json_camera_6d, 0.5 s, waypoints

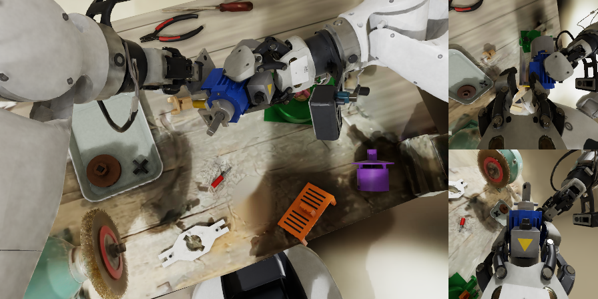R 17 -86 462, -92 39 7, -32 -63 -71, 65. L -53 -109 448, 48 -15 87, 88 6 -47, 25. Camera 703, 4 -21 -98
{"right": {"position": [0.017, -0.086, 0.462], "rotation": [0.234, 0.673, -0.701, -0.322, -0.627, -0.709], "gripper": 0.065}, "left": {"position": [-0.053, -0.109, 0.448], "rotation": [-0.016, -0.987, -0.163, 0.879, 0.064, -0.472], "gripper": 0.025}}

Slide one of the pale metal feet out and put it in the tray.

{"right": {"position": [0.016, -0.085, 0.462], "rotation": [0.234, 0.675, -0.699, -0.325, -0.624, -0.711], "gripper": 0.024}, "left": {"position": [-0.050, -0.110, 0.455], "rotation": [-0.015, -0.987, -0.158, 0.879, 0.062, -0.472], "gripper": 0.000}}
